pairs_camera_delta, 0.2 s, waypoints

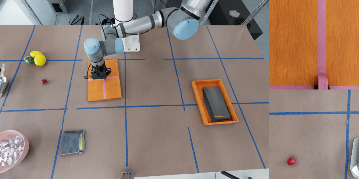R -763 -96 675, 7 37 93, -100 6 5, 88. L -223 -87 895, -5 43 90, -99 11 -10, 15. Camera 825, 4 -42 -91

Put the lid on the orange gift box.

R: position x=+0 y=+0 z=+0 | L: position x=+1 y=+0 z=-3 rotation rx=+0.3 ry=+0.0 rz=-0.1 grip=-15
